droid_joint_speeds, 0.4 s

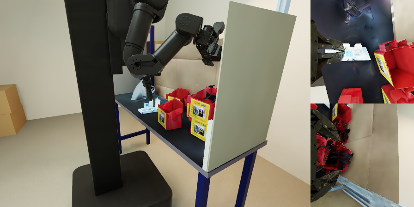R joints 18 -9 -26 -154 16 71 58, 381 -319 385, 78 25 -57, 31 -95 0, 95. L joints 28 25 -3 -126 70 72 48, 185 197 91, 18 -8 -98, -7 -100 7, 0. Camera -312 -961 489, 40 86 -32, 91 -42 0

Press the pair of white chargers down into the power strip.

[0.00, 0.00, 0.00, 0.00, 0.00, 0.00, 0.00, 0.00, -0.02, 0.10, -0.05, 0.03, 0.11, -0.10, 0.04, 1.00]
